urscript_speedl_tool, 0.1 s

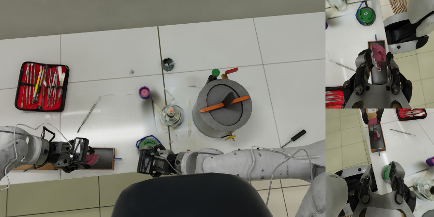R -70 884 61, -84 53 14, 17 0 99, 50. L -248 879 60, 67 74 -8, -9 -2 -100, 37. Camera 993, 0 97 26, 100 0 0

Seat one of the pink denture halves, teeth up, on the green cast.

speedl(in_tool([0.039, -0.039, -0.003, 0.01, 0.72, -0.03]), a=5) # right
rq_move(180) # right
speedl(in_tool([0.085, -0.008, 0.044, -0.02, 0.70, 0.05]), a=5) # left
rq_move(199) # left
